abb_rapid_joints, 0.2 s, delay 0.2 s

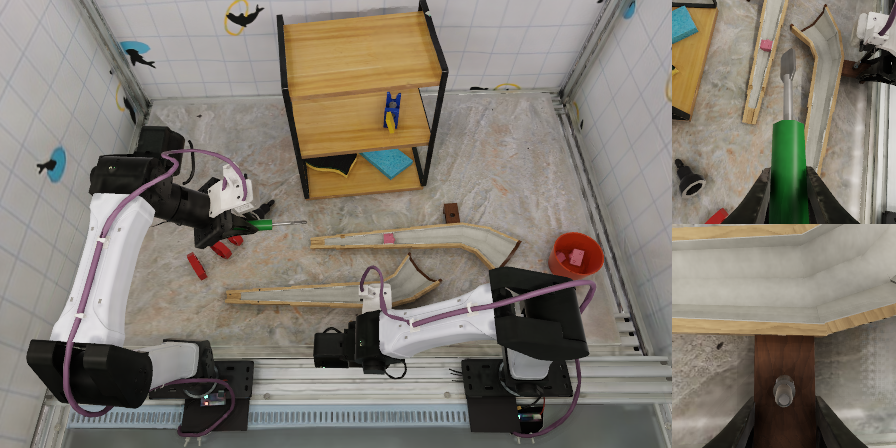R joints 88 99 55 -49 29 88, 95 -43 36, 49 -8 -87, -2 -100 8, 30. L joints -5 71 78 -83 40 70, 208 179 266, 13 -66 -74, -98 -19 -1, 18. Camera -179 5 951, 49 3 -87, 0 -100 -4
T_ROB_R: MoveAbsJ [87.9,99.2,55.1,-49.0,28.6,88.2], vmax, fine, tool0;
T_ROB_R: g_MoveTo 29.9;
T_ROB_L: MoveAbsJ [-5.1,71.4,77.8,-83.2,40.3,70.4], vmax, fine, tool0;
T_ROB_L: g_MoveTo 17.9;

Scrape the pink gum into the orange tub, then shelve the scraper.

T_ROB_R: MoveAbsJ [87.6,100.7,54.3,-46.9,30.0,88.0], vmax, fine, tool0;
T_ROB_R: g_MoveTo 60.1;
T_ROB_L: g_MoveTo 4.3;
